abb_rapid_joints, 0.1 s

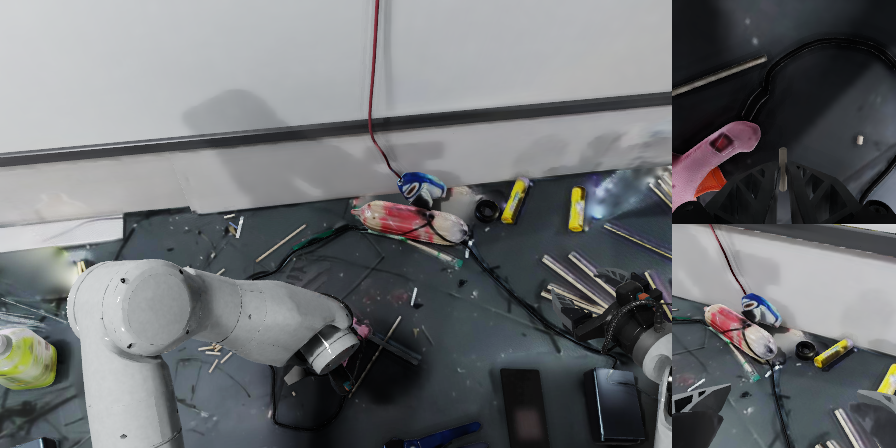R joints -128 -43 152 -122 35 51 52, 363 -404 269, 77 30 -57, 40 -92 5, 79. L joints 150 84 -131 -115 -41 20 -35, 284 18 63, 0 0 -100, -58 82 0, 3. Camera 61 19 1187, 42 -3 -91, -3 -100 2
T_ROB_R: MoveAbsJ [-127.8,-43.1,151.7,-122.1,34.7,51.0,51.7], vmax, fine, tool0;
T_ROB_R: g_MoveTo 78.8;
T_ROB_L: MoveAbsJ [150.0,83.5,-130.6,-114.6,-41.4,20.0,-35.1], vmax, fine, tool0;
T_ROB_L: g_MoveTo 2.7;

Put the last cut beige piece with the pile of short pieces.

T_ROB_L: MoveAbsJ [146.8,72.8,-123.6,-119.9,-31.8,15.0,-35.6], vmax, fine, tool0;
T_ROB_L: g_MoveTo 0.0;
